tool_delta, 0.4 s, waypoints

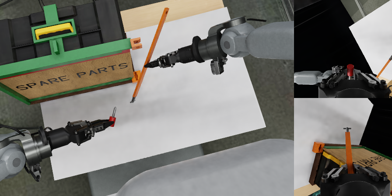R 4 1007 326, -82 57 -5, -49 -74 -46, 16. L -105 905 126, 89 32 33, -44 81 39, 16. Camera 1197, 0 98 21, 100 0 0

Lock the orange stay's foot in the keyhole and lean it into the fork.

R493498497495500465484 L500500500501499500484
